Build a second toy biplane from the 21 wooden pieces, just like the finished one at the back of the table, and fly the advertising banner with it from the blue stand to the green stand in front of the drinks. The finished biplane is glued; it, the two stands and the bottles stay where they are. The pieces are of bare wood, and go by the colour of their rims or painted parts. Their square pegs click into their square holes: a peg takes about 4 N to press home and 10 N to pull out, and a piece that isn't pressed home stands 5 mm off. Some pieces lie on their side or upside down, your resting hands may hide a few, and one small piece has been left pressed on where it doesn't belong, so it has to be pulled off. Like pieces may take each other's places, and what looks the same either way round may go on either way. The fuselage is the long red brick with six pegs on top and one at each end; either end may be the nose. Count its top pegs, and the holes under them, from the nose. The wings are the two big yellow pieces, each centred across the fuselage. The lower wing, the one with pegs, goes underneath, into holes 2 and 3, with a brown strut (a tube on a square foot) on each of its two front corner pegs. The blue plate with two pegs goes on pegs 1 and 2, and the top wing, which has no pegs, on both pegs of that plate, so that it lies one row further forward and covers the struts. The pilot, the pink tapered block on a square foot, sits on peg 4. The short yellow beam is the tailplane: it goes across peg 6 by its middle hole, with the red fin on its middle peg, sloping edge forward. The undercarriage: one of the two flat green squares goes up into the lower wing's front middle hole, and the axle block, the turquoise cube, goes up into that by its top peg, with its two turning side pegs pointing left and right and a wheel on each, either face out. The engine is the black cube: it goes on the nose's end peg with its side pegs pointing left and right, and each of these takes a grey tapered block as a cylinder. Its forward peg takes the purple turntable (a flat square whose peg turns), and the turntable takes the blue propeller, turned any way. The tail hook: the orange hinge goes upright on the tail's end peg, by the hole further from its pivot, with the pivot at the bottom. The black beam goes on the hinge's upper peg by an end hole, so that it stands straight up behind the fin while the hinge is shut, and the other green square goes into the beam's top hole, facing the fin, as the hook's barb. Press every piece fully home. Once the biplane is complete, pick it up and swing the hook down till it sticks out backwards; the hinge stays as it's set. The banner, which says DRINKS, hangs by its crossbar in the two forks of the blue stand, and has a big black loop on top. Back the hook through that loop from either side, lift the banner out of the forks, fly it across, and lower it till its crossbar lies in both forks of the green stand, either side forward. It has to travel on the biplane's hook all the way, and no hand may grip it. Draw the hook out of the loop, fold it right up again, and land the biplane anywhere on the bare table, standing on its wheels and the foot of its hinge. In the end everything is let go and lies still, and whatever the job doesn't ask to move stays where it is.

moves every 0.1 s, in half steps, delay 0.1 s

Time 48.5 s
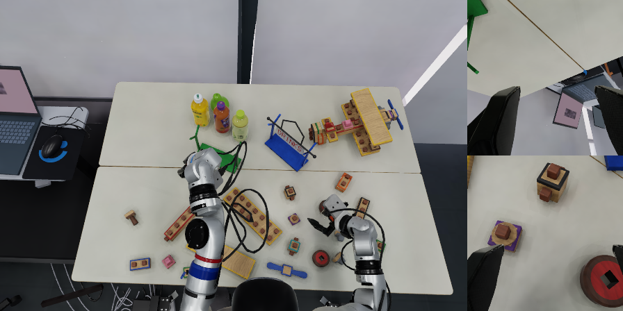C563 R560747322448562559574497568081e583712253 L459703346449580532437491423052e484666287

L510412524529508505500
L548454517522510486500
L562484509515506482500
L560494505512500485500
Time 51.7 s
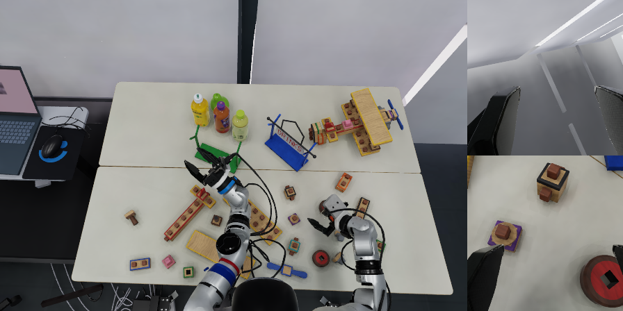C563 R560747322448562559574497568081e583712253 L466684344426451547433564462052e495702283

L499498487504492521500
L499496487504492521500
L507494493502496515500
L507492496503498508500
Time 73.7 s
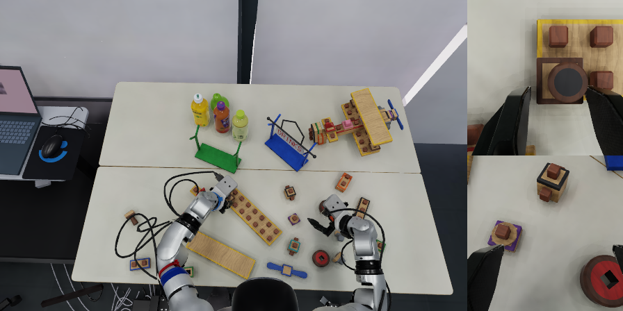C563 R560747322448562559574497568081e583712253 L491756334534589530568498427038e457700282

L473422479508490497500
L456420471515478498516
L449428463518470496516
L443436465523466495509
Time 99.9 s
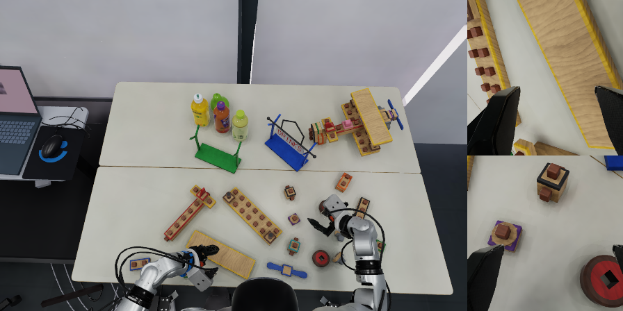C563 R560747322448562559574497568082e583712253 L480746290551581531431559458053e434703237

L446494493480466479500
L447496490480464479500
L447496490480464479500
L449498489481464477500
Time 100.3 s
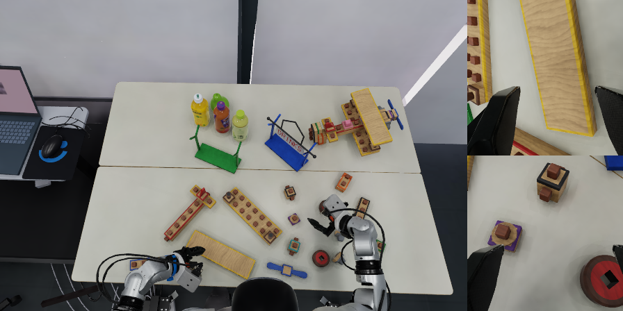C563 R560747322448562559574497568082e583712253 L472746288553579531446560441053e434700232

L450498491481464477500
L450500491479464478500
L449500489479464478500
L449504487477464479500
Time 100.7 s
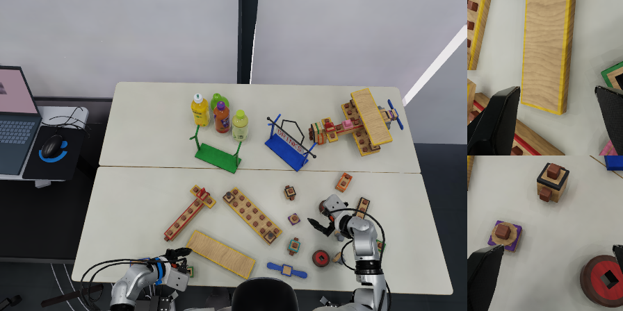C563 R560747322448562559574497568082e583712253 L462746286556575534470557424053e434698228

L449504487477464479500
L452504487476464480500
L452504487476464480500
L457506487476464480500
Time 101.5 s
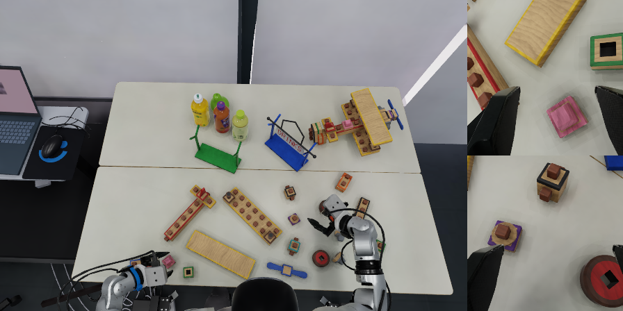C563 R560747322448562559574497568082e583712253 L449747283559570541518538409053e434696225

L462512488474464481500
L465514489474462481500
L468514489474464481500
L477512489481474488500
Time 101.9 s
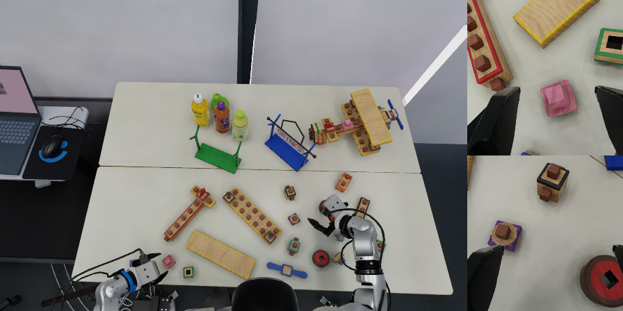C563 R560747322448562559574497568082e583712253 L444748282559568545540523411053e434696225

L479512489481474488500
L482514490480472487500
L484512493484476489500
L489516493484480489500
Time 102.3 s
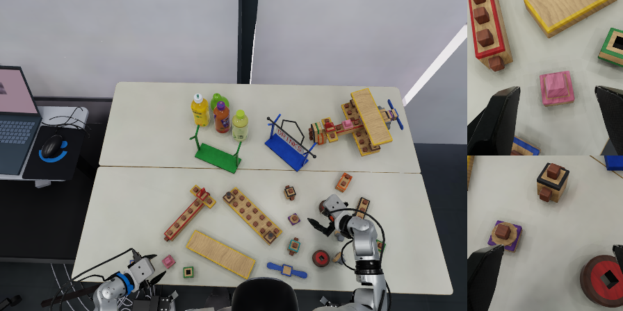C563 R560747322448562559574497568082e583712253 L442749281558567546553512416053e434696224

L491518494484480489500
L492520495484478489500
L491516494487484494500
L491510494493490500500
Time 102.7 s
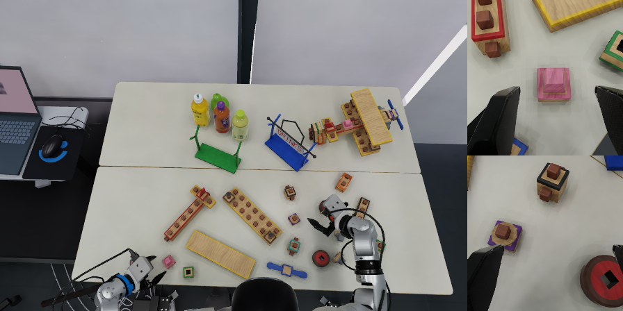C563 R560747322448562559574497568082e583712253 L442751281558566547562500422053e434696224

L493508493497496502500
L494504494
L491506494
L490506492
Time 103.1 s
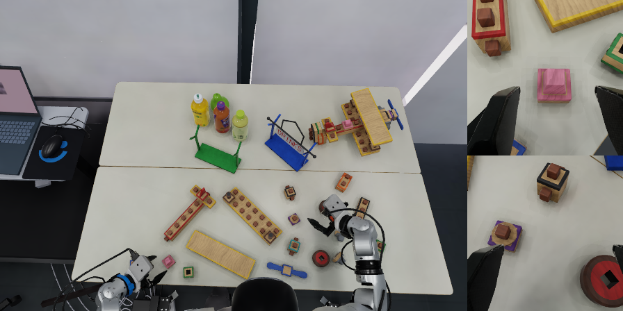C563 R560747322448562559574497568082e583712253 L442752281558566547564499423053e434696224

L492504495
L495504496
L498502497
hold
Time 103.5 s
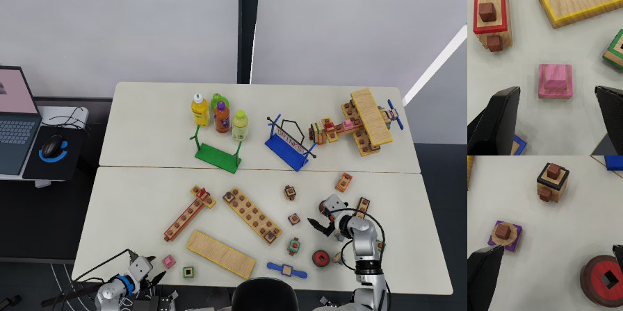C563 R560747322448562559574497568082e583712253 L442752281557567548565499424053e434696224

hold
hold
hold
L506512506
L512526512
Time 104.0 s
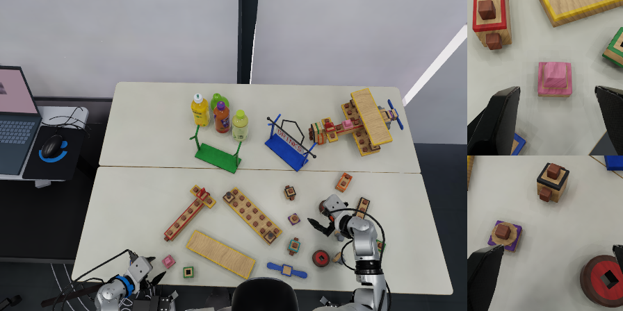C563 R560747322448562559574497568082e583712253 L441752281557567548565499424053e434696224

L510524508
L508528502496500498500
L509528504497502499500
L511528507
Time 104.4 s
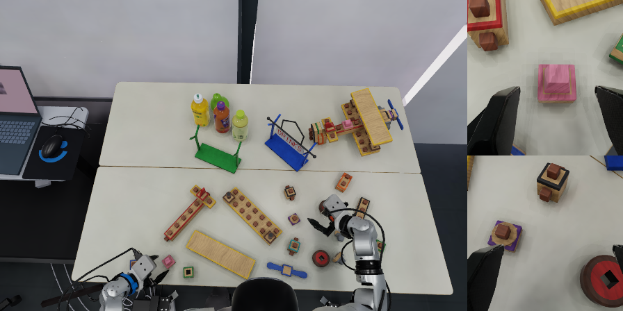C563 R560747322448562559574497568082e583712253 L443756283557567547564500423053e435699226

L509520499
L506516499
L507514503
L508516505499502498500
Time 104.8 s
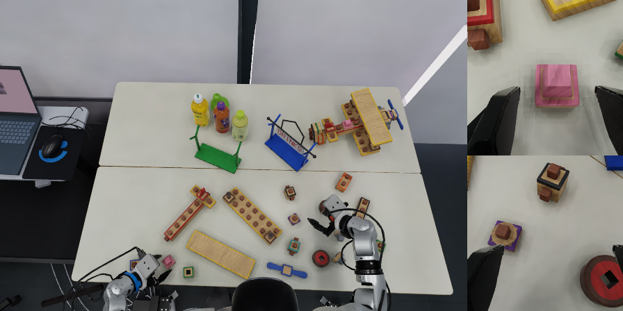C563 R560747322448562559574497568082e583712253 L444759283558568546563499422053e435701227

L508518505
L508520502
L509514499
L506508499499500498464
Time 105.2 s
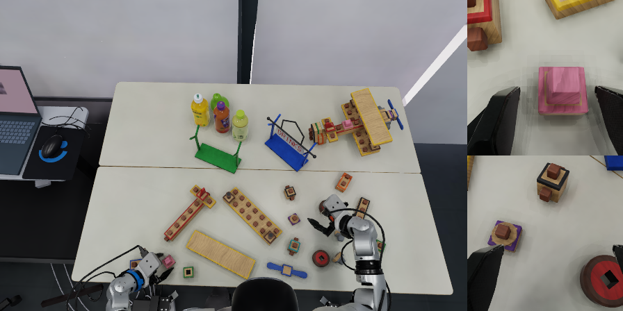C563 R560747322448562559574497568082e583712253 L445761284558568546563500422053e436704228

L504504500499500498464
L504502500499500498477
L503502501499500498487
L503502501499500498487
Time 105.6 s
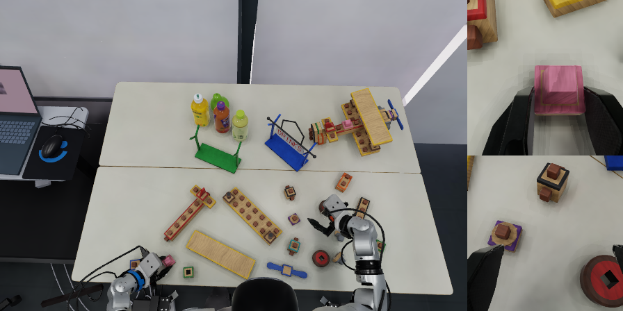C563 R560747322448562559574497568082e583712253 L446762284558568545562499422031e436704229

L502502499499500498487
hold
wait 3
L500482500
L499462503
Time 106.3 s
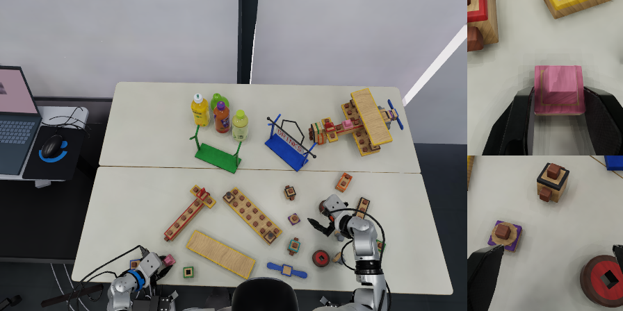C563 R560747322448562559574497568082e583712253 L446762284558568545562499422031e436704229

L509438530503498501490
L516424561507494500490
L526432576506492499490
L528446579506490499490
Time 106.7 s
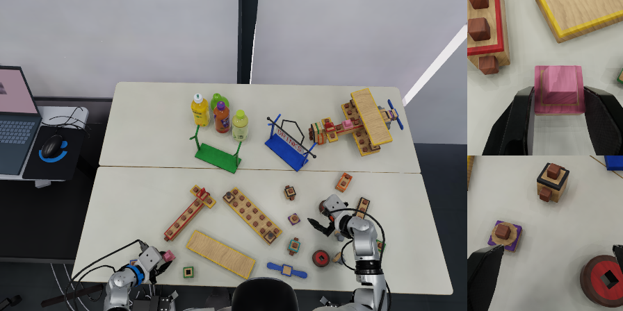C563 R560747322448562559574497568082e583712253 L447754288557569545564498423031e434698229

L528456579503490498490
L518470552503494501490
L519480549500492500490
L523482561502492499490
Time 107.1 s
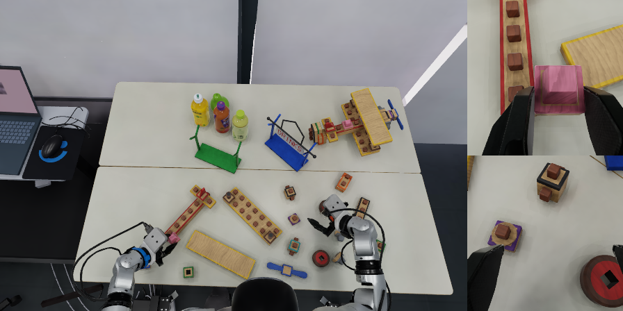C563 R560747322448562559574497568082e583712253 L451748300555568549567498426031e432696235

L529476578502492499490
L519488547498494501490
L515498543497492502490
L516498549499492503490
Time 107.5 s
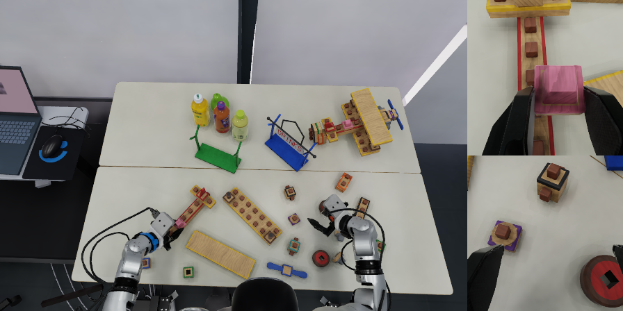C563 R560747322448562559574497568082e583712253 L456745310554567551570498429031e432698243

L521494560503492501490
L511504545499492503490
L506504532499494503490
L504504526
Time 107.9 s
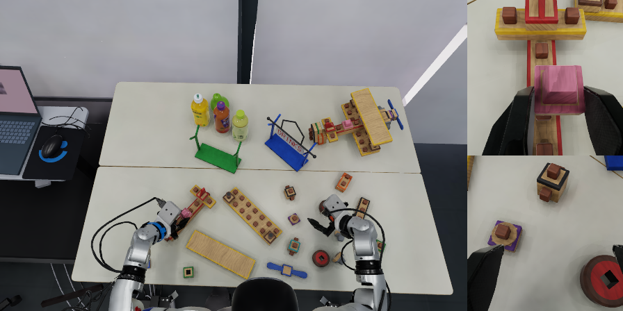C563 R560747322448562559574497568082e583712253 L460745319553567553573497432031e434701249

L502506522502496503490
L504504521505496504490
L502502522505496504490
L504500521507498503490
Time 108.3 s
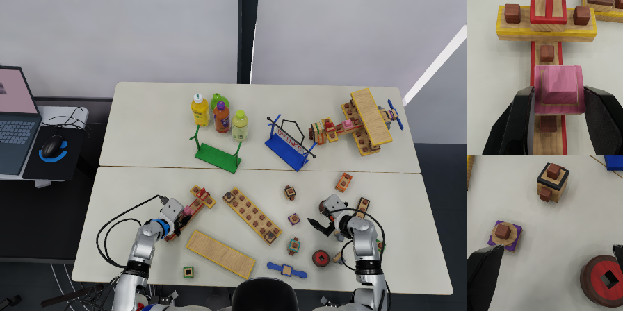C563 R560747322448562559574497568082e583712253 L461748321551568553574496433031e435704252

L502500522506498501490
L502498522506498501490
L503494520507498503490
L500490514507500503490
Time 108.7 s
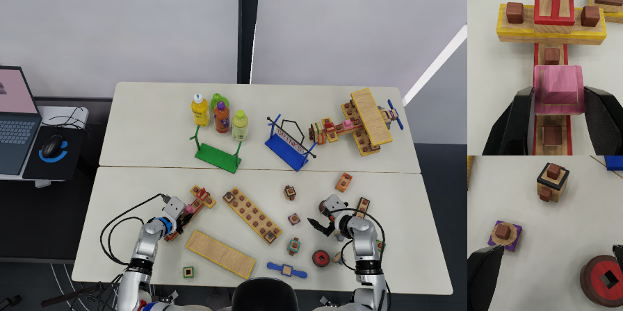C563 R560747322448562559574497568082e583712253 L462750323550568553575496434031e437705254

L500488512507500503490
L502486511506502501490
L502484511507502500490
L502484511507502500490
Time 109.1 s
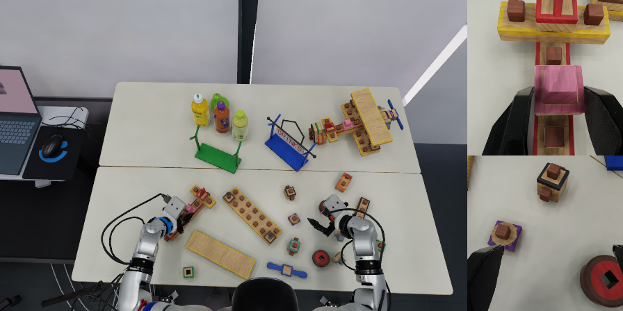C563 R560747322448562559574497568082e583712253 L462751323549569553576496435031e437706254

L501488509
L500490507
L500492504
L499496503
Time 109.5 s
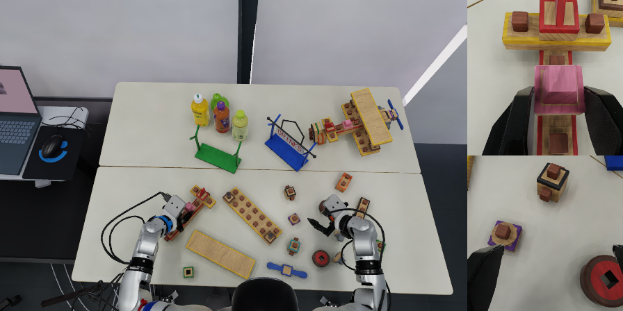C563 R560747322448562559574497568082e583712253 L462750325549567555575499434031e437706254

hold
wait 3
L500506496498502501490
L502510492498506501490
L502510492
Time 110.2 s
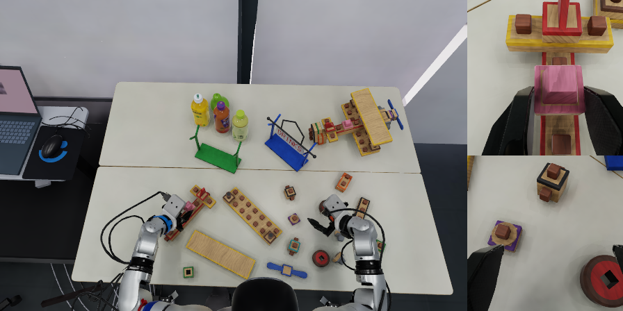C563 R560747322448562559574497568082e583712253 L462749325549567556575499434031e437706254

L503510493
L503510493
L503510493
L504510495
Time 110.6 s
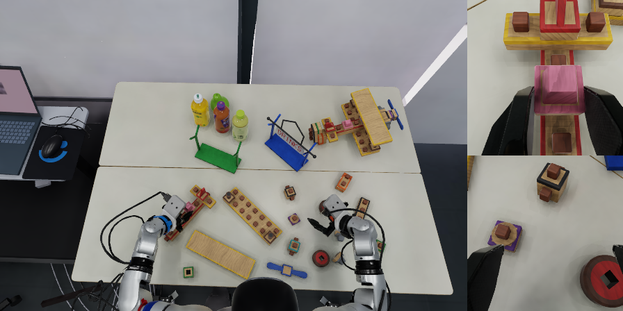C563 R560747322448562559574497568082e583712253 L462750325550567555574500433031e437706254

L501510494
L501508494
L502506496
L502506496
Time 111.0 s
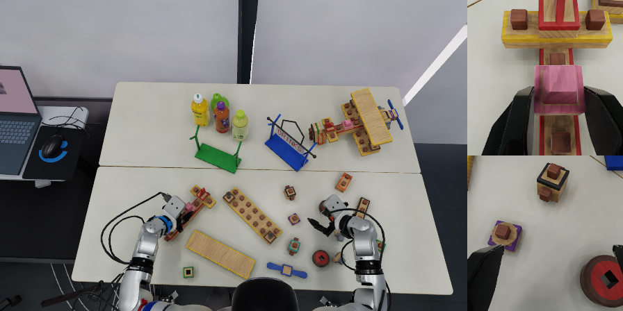C563 R560747322448562559574497568082e583712253 L462750325550567555574499433031e437706254

L501504497
hold
hold
hold
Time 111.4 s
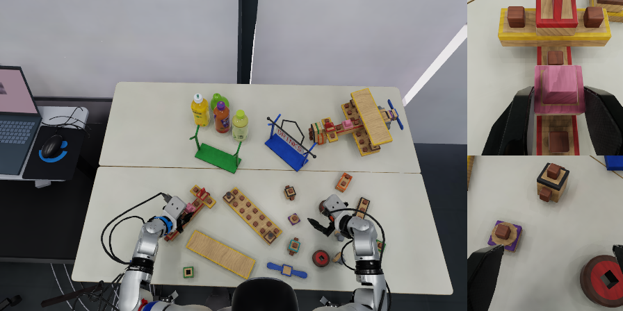C563 R560747322448562559574497568082e583712253 L462751324550568554574499433031e437706254

hold
L502502499
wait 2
L503502501
hold
L500502500
L500502500
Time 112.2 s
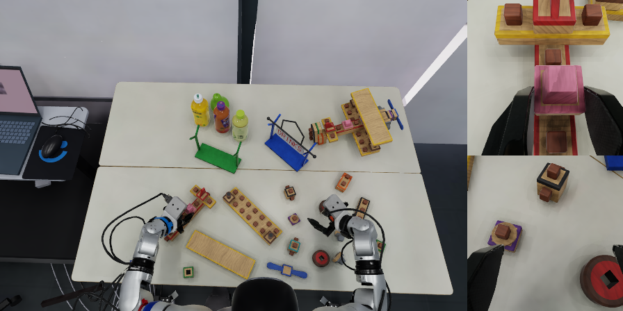C563 R560747322448562559574497568082e583712253 L462752324551568554574499432031e437706254

L500504500
L498504501
L497506499
L497506499
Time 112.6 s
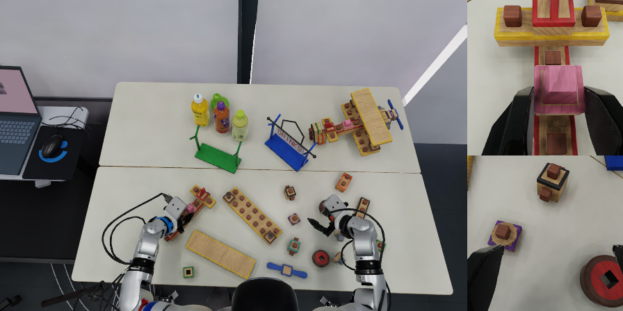C563 R560747322448562559574497568082e583712253 L462752324551567554573499432031e437707254

L499508498
L499508498
L498508497
L498508497
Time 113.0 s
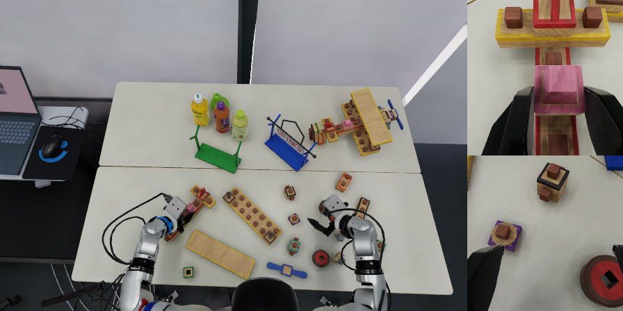C563 R560747322448562559574497568082e583712253 L463751325551567555573500432031e437707254

L498508497
L498508497
L498508497
L498506497
L498506497
L497500495
L497494495
L498492497
L496490498
L497490499
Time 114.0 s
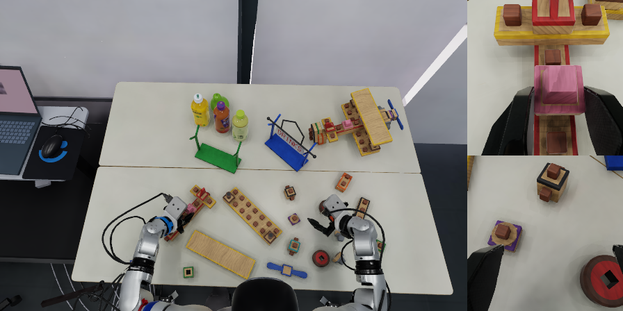C563 R560747322448562559574497568082e583712253 L462752324550568553573499432031e437706254

L498490501
L499492503
L499494503
L498494504
L499496503
L499496503
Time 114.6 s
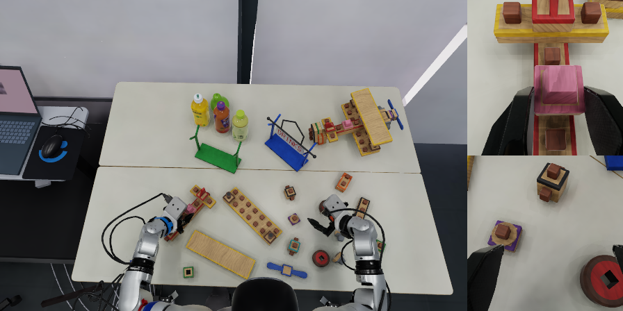C563 R560747322448562559574497568082e583712253 L462752324550568553574499432031e437706254

L499496503
L499496503
L499496503
L501496502
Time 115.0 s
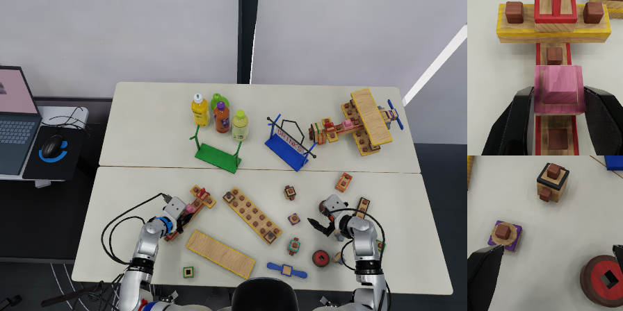C563 R560747322448562559574497568082e583712253 L462752324550568553574499433031e437706254

L501496502
L501496502
L501496502
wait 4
L501498502502500499490
L504498502502500496490
L503500501
L502504499
L499506498
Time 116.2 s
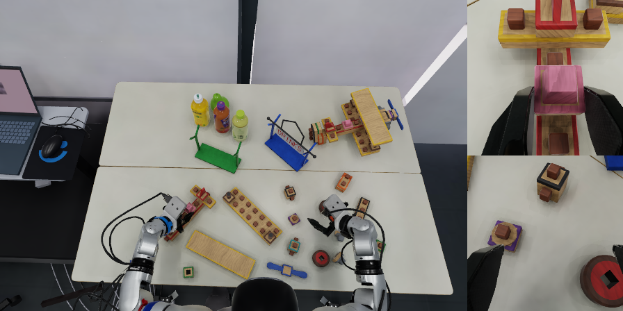C563 R560747322448562559574497568082e583712253 L462751324551567555574499433031e437706254

L500506500
L501506497
L501506497
L502506499
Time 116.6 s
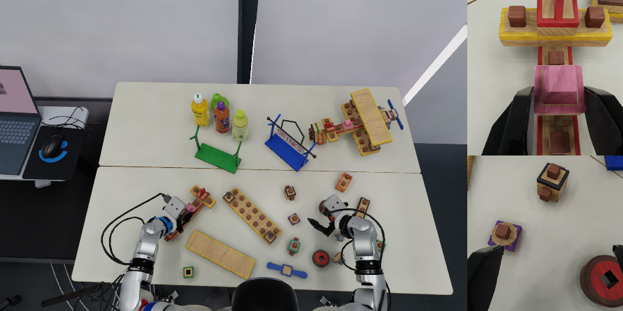C563 R560747322448562559574497568082e583712253 L462751325551566555574499433031e437707254

L502506499
L501508497
L501508497
L499508498
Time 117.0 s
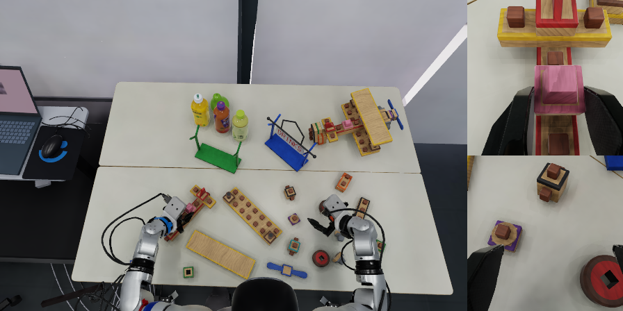C563 R560747322448562559574497568082e583712253 L462751325551566555574499433031e438707254

L499508498
L498506497
L500506496
L500506496
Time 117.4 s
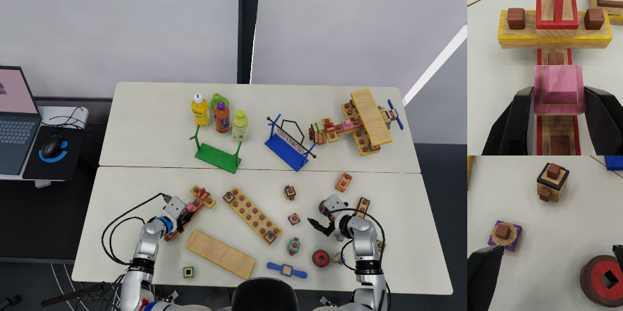C563 R560747322448562559574497568082e583712253 L462751325552566555574499432031e438707254

L500506496
L498506497
L498506497
L498506497
L498506497
L498500497
L498494497
L498490497
L497488499
L497488502
L498490504
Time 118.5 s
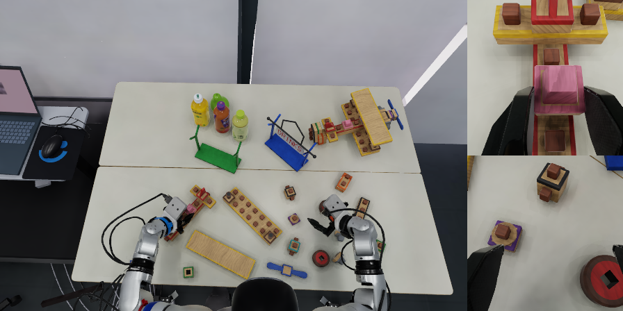C563 R560747322448562559574497568082e583712253 L462751324551568553573498432031e437707254

L498492504
L496494505
L498494504
L496494505
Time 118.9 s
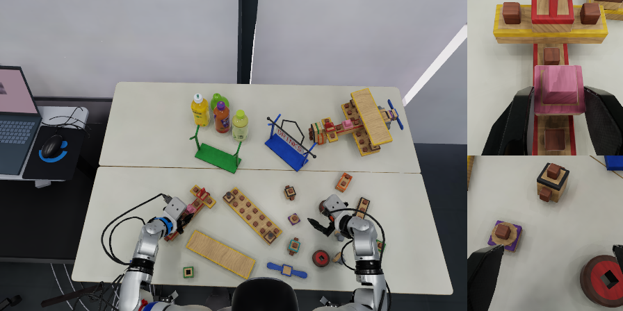C563 R560747322448562559574497568082e583712253 L462751324551568553574498432031e437706254

L498496504
L498496504
L500496504
L500496504
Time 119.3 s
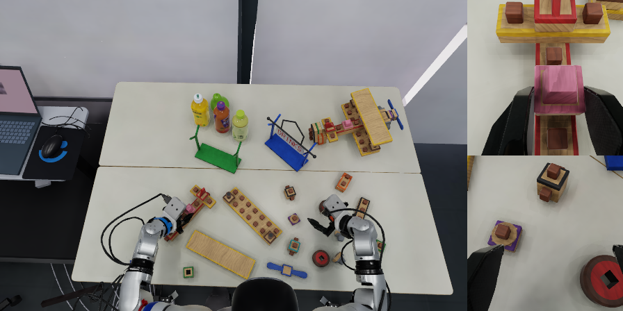C563 R560747322448562559574497568082e583712253 L462752324551567554574498433031e437707254

L499496503
L499496503
L501496502
L501496502
L501496502
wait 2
L503496501
L503494501
L503494501
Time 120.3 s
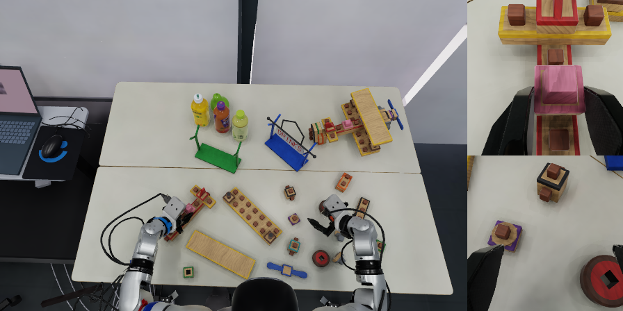C563 R560747322448562559574497568082e583712253 L462751324551567554574499433031e437707254

L501494502
L499496503
L498498504
L498498504
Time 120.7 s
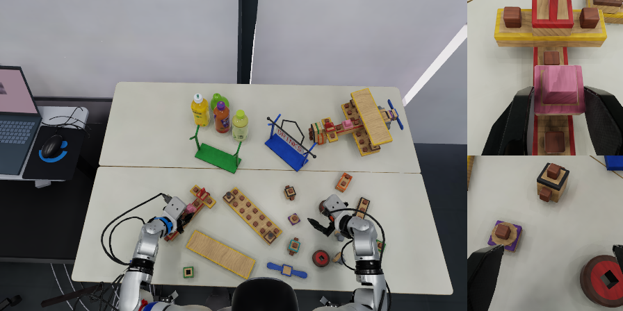C563 R560747322448562559574497568082e583712253 L463751324551567554574498432031e437707254

hold
hold
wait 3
L498504501
L498506501502498499490
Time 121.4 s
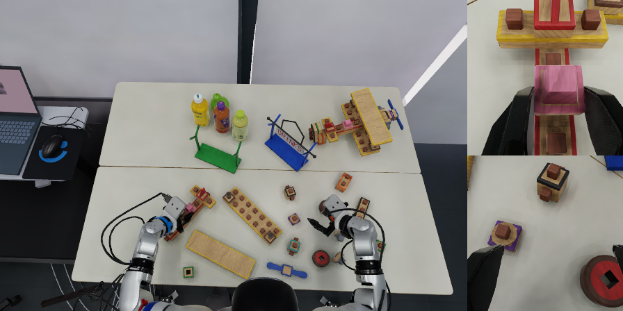C563 R560747322448562559574497568082e583712253 L462751324551567554574498432031e437707254

L498506501
L502506499
L499506498
L501506497
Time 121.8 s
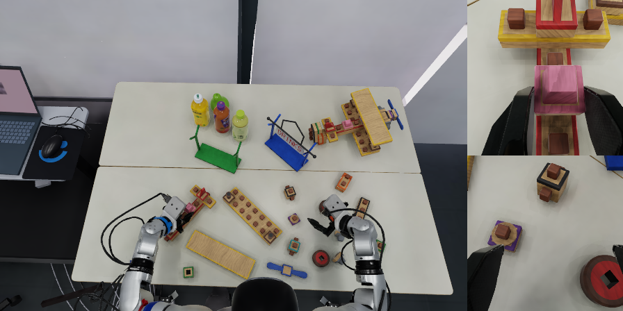C563 R560747322448562559574497568082e583712253 L462751325551566555574498433031e437707254

L501508497
L502508499
L500506500
L499506498
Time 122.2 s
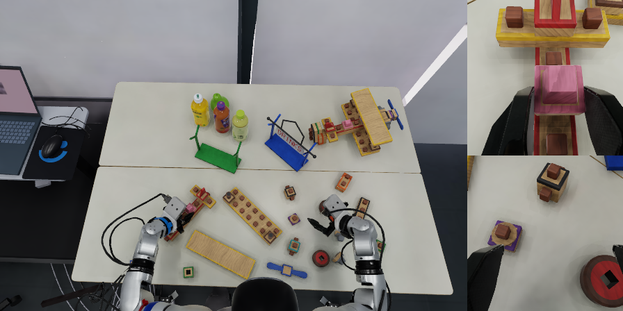C563 R560747322448562559574497568082e583712253 L462751324552566555574498433031e438707254

L499506498
L499508498
L499508498
L500508496
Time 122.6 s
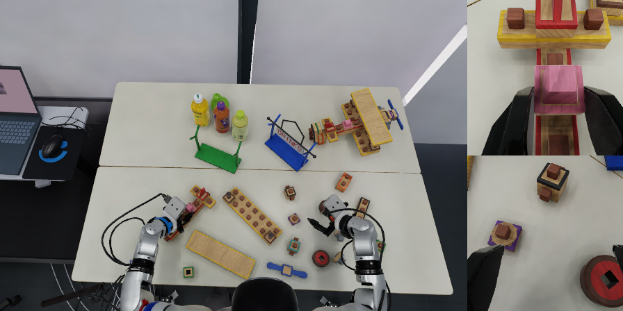C563 R560747322448562559574497568082e583712253 L462751325552565556574498433031e438707254

L500508496
L500506496
L500506496
L500506496
L500506496
L501506497
L501498497
L501492497
L501490497
L499488498
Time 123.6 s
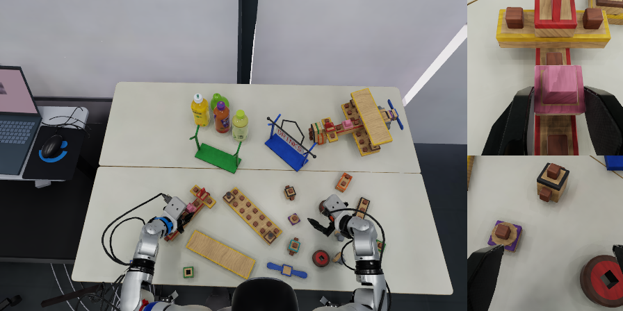C563 R560747322448562559574497568082e583712253 L463751324551566555574498433031e438707254

L499490498501500502490
L499492498
L498492501
L498494504
